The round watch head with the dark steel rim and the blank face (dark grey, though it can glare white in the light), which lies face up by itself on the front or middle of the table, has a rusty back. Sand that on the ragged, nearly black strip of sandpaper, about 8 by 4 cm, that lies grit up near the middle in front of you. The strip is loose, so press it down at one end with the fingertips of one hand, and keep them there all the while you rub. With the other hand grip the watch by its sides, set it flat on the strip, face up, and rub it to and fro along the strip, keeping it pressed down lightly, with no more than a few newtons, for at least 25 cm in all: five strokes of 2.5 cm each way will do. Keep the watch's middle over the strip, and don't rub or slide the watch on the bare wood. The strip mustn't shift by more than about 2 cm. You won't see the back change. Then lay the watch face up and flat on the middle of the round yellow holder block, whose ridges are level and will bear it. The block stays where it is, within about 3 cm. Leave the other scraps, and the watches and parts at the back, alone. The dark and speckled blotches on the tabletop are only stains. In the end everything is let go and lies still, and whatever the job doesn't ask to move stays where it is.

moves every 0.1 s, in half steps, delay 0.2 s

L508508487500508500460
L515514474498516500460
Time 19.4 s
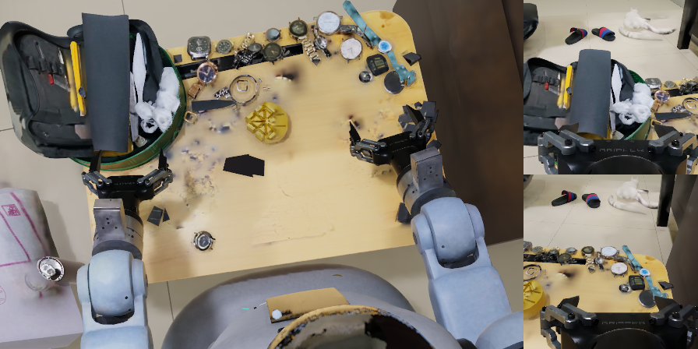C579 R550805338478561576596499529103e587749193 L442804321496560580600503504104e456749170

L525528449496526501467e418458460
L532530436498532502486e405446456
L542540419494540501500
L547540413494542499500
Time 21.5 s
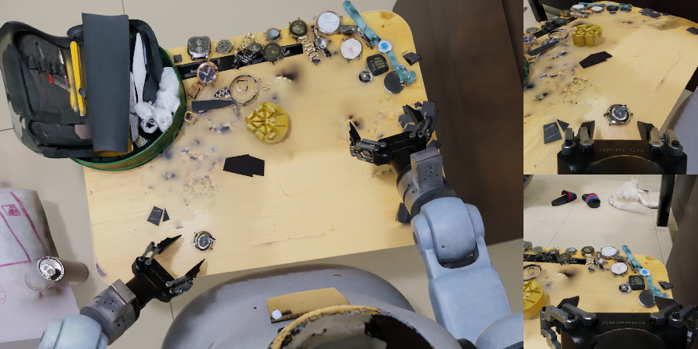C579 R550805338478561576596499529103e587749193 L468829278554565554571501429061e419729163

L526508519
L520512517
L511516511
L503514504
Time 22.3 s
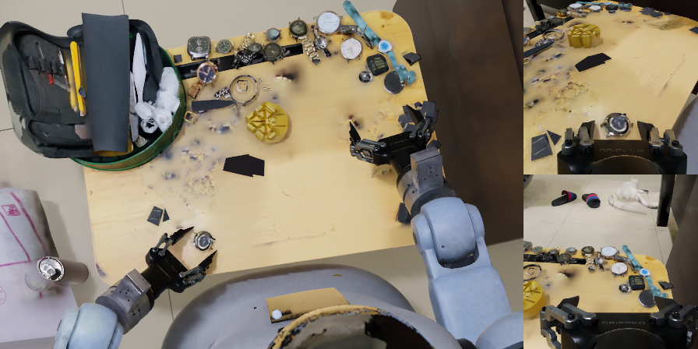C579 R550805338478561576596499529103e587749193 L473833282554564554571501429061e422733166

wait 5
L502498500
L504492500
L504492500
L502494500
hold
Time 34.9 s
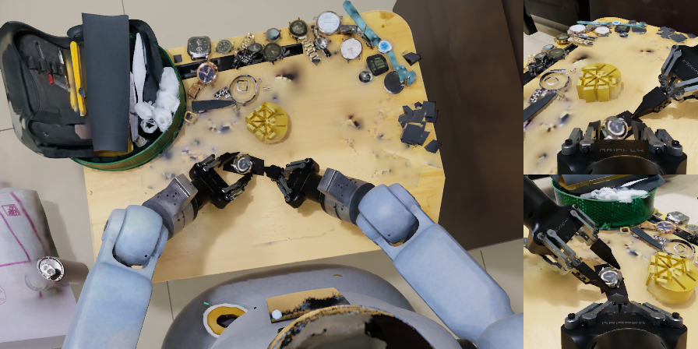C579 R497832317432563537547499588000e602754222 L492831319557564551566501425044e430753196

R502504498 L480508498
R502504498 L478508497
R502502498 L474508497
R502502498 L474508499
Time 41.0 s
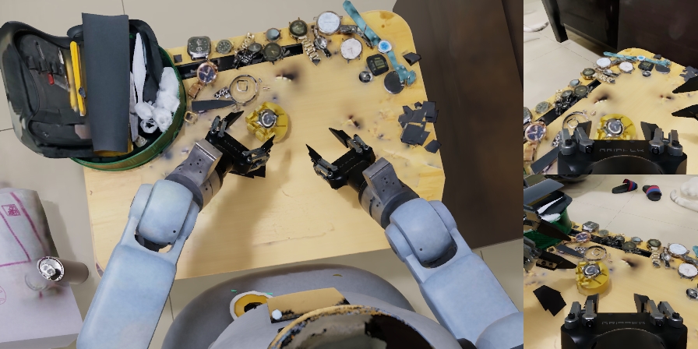C579 R524812327456565562581499558050e603748203 L498809333546565561579501439070e433756201

hold
hold
hold
hold
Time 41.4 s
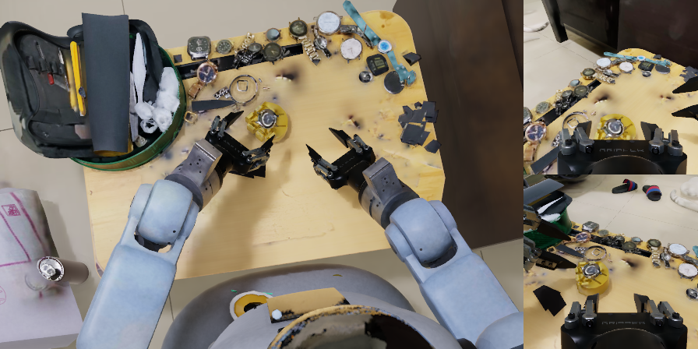C579 R524812327456565562581499558050e603748203 L498809333546565561579501439070e433756201

hold
hold
hold
hold
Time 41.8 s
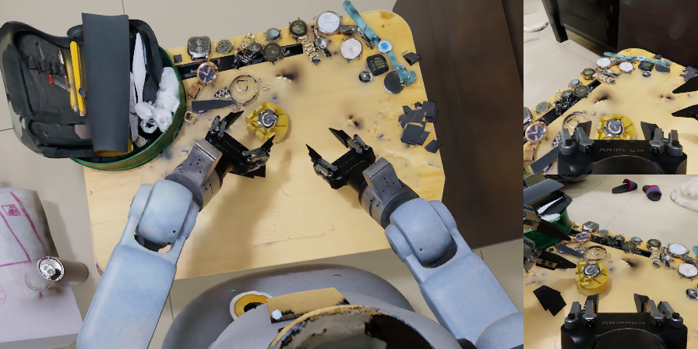C579 R524812327456565562581499558050e603748203 L498809333546565561579501439070e433756201

done
